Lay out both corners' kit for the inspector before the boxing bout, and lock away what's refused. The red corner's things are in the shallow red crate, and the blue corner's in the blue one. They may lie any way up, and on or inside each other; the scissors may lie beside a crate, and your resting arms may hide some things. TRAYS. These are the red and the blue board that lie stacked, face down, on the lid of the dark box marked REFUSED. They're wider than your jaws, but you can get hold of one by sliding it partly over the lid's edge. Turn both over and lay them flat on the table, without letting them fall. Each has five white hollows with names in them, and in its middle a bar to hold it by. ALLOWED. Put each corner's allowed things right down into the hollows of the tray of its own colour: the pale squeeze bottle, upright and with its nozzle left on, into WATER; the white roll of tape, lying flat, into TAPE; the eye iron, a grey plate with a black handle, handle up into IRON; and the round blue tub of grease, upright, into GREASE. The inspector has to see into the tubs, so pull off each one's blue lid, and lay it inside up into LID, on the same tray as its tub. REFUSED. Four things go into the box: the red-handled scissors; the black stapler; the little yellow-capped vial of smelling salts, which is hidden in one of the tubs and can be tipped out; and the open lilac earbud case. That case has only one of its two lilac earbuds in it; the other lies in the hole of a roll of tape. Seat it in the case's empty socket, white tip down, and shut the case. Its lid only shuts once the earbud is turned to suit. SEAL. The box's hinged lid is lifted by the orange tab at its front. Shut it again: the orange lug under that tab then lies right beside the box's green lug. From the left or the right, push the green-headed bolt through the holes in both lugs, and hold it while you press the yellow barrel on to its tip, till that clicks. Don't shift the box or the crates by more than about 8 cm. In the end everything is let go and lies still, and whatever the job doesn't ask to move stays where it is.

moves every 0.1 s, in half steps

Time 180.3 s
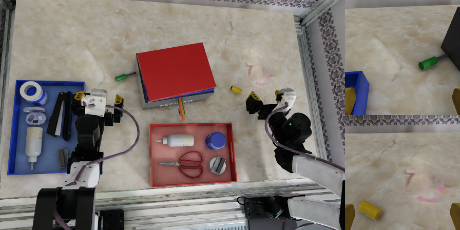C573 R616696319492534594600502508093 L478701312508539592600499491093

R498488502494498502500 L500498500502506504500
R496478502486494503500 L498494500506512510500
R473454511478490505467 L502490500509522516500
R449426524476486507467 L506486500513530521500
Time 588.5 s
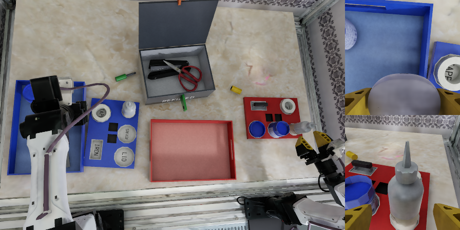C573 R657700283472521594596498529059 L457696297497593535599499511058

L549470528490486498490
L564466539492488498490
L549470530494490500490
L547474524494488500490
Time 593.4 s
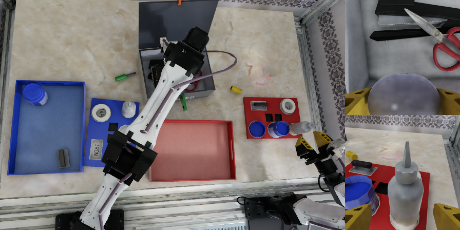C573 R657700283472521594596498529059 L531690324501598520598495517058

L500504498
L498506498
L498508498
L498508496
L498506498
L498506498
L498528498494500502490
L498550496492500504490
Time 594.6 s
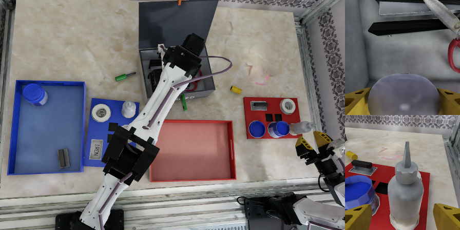C573 R657700283472521594596498529059 L530698322498599515598499518058

L509592514
L506594508
L508586510
L508570510
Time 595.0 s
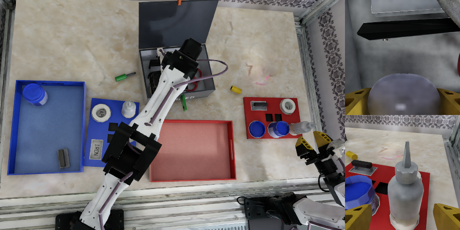C573 R657700283472521594596498529059 L530705322498599515598499518058

L508556508
L504550506
L502550502
L502550500494500502514
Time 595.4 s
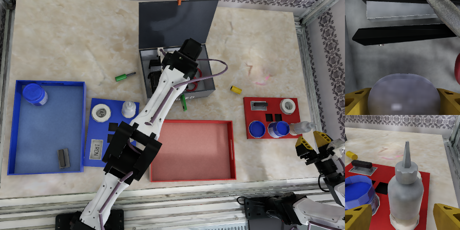C573 R657700283472521594596498529059 L531706323499599516598498517058

L502550498494500502512
L500544498494500502511
L500528496
L502510500
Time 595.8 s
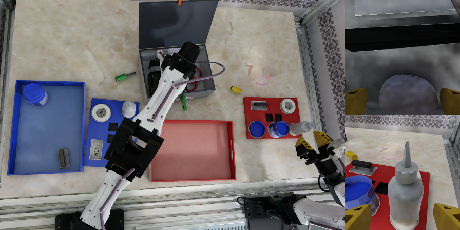C573 R657700283472521594596498529059 L531712323498599514598500518069

hold
L500484496
L500466496
L500436496
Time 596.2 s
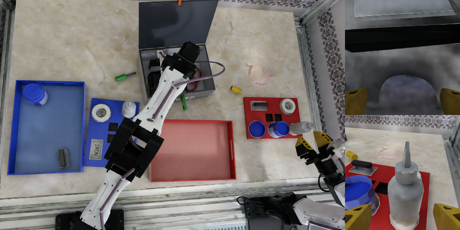C573 R657700283472521594596498529059 L531711324498599515598499518069

L500408496
L498396494502500498500
L493400484502500498500
L487424475
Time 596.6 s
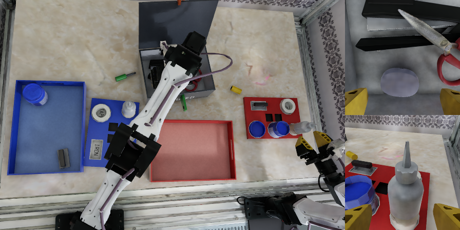C573 R657700283472521594596498529059 L532700326500598518598497518069

L489430477500500500500
L493434486
L493446486
L495446488
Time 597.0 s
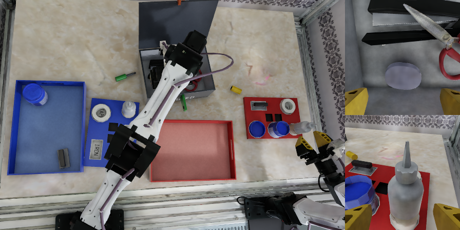C573 R657700283472521594596498529059 L532698325499599517598498518069

L494446490
L494446490
L496446492
L498448494506500496500
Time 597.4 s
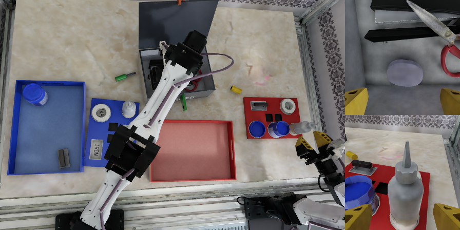C573 R657700283472521594596498529059 L531697324499599516598498518069

L498454496506500496500
L498470498
L500490498
L500508500
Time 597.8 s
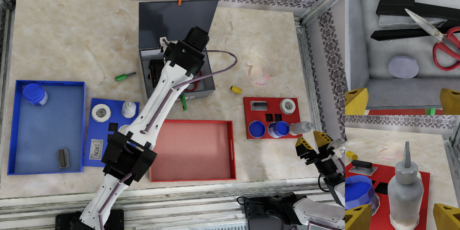C573 R657700283472521594596498529059 L531690323501598520598496518069

L500512500
L500512502
L502512502
L502512502
L502512502
L502512502
L502512502
L500512502
L500512500
L500512500
L498496500504498504500
L494480500510494506500
L468458493521488513505
L441436487533482518505
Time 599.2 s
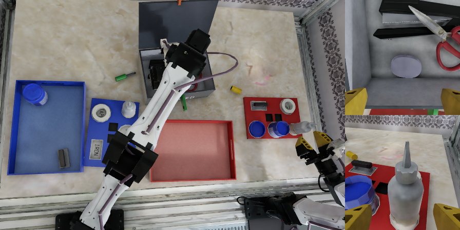C573 R657700283472521594596498529059 L529691321496598519598501519072

L415426484541480518500
L410410500552480510500
L407416510554482508500
L433438521544486504500
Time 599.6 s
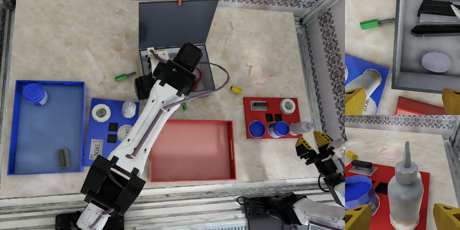C573 R657700283472521594596498529059 L517684315486594531597506525073

L427458521540484506500
L421466514538486506500
L406468500538486508500
L400458501542486508500
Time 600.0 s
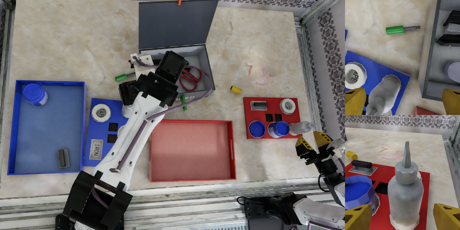C573 R657700283472521594596498529059 L505685312480590537594508532073

L402456508546488508500
L404462508544490510500
L433466513536494508500
L433468513536494508500
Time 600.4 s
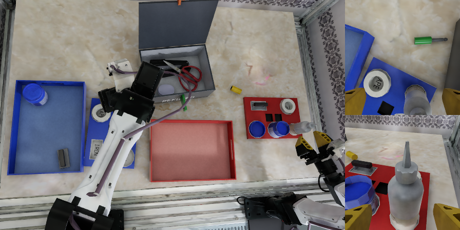C573 R657700283472521594596498529059 L492685310474585546592508538073

L427472511536494508500
L410480500538492510500
L428470507534494510500
L431468511536494510500
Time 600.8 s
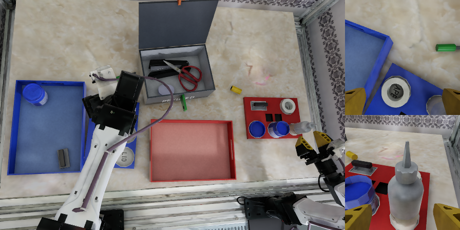C573 R657700283472521594596498529059 L481687307469581550591509541073

L427472513538494510500
L412482502538492512500
L428474507534494510500
L433472511536496510500
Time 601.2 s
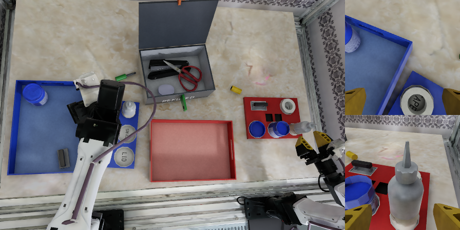C573 R657700283472521594596498529059 L470690304465576554589509545073

L429474513540496512500
L416484504540494512500
L434476509536494510500
L439472515540496510500
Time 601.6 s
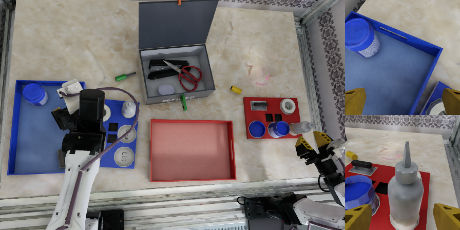C573 R657700283472521594596498529059 L459694302459571557586510550073

L437474519542498512500
L423486511544496512500
L441476513538498510500
L447476522542500512500
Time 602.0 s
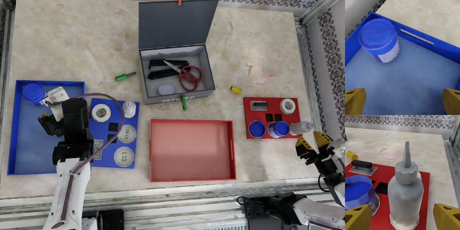C573 R657700283472521594596498529059 L448699299453564560583510554073

L445478528545500514500
L437494521545498514500
L445494518538498512500
L461482526541500514500
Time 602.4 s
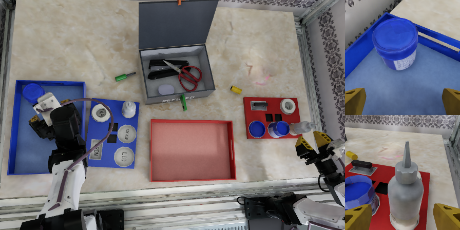C573 R657700283472521594596498529059 L440705299448557563581509558073

L470472533543500514500
L471476529541500514500
L473474523537500514500
L475466521536500512500
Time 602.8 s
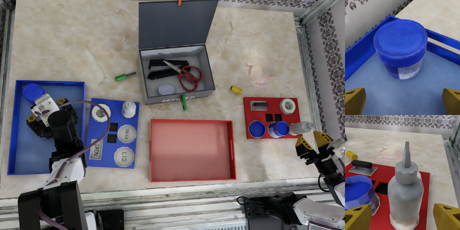C573 R657700283472521594596498529059 L436708301445551567580507560073

L479462519534500512500
L485460515530500509500
L487468511528500509500
L490472510528500509500
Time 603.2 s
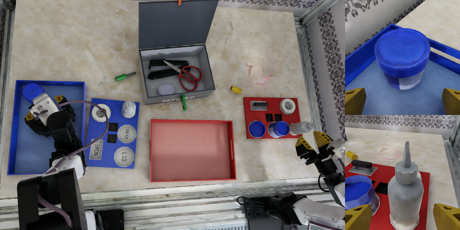C573 R657700283472521594596498529059 L434708303444545569579505561073

L488478507526498511500
L488474505524498509500
L488464505524498509500
L488456503522498509500
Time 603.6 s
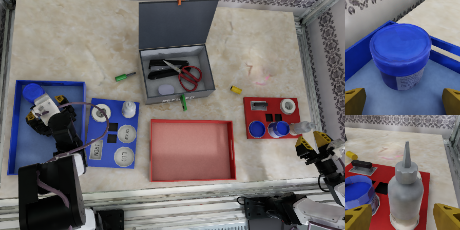C573 R657700283472521594596498529059 L434711304443542571579503561073

L490460500520498509500
L490464498516498507500
L490468496516498507500
L492470498514498507500
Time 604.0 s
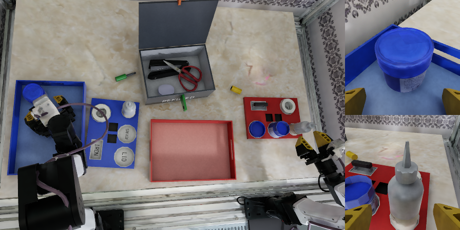C573 R657700283472521594596498529059 L433710303442540571579503562073

L494468504514500507500
L496472508512500505500
L496478506510500502500
L498486502
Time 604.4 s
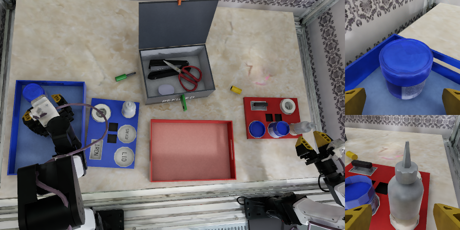C573 R657700283472521594596498529059 L432707304442535573579502562073

L500492502
L502496500
L502496502
hold
hold
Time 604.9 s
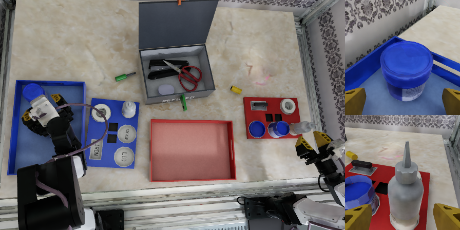C573 R657700283472521594596498529059 L432706304441534574578501562073

hold
hold
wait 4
L493514514
L485524523
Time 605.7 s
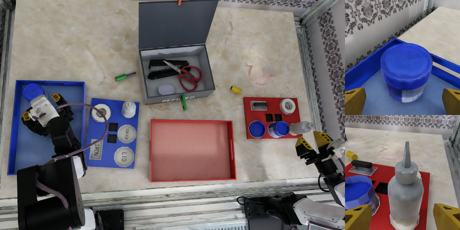C573 R657700283472521594596498529059 L432706304441534574578501562073

L485526527
L483528531
L485520531
L484516533
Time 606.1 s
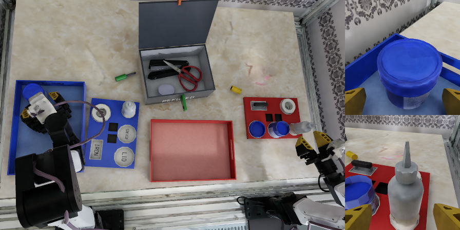C573 R657700283472521594596498529059 L430710306441535572578502563073

L485514531
L491512524
L491512522
L491514522
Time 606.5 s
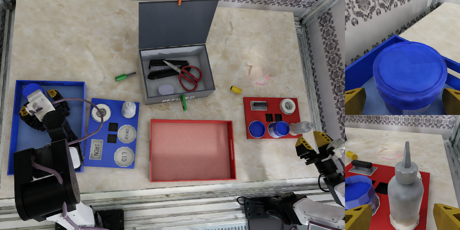C573 R657700283472521594596498529059 L428711308440535572577501563073

L489518526
L489518526
L491516520
L493512516
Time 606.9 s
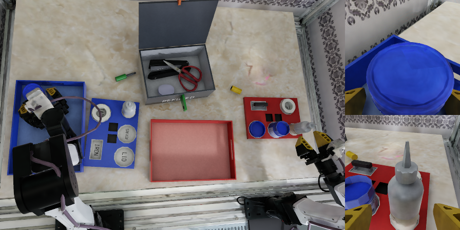C573 R657700283472521594596498529059 L427712310440535572577501563073

L495510514
L497508514
L497510512
L497510512
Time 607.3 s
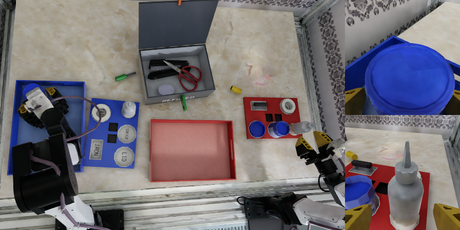C573 R657700283472521594596498529059 L427712310441534573578501563073

L498508510
L498504506
L500498504
hold
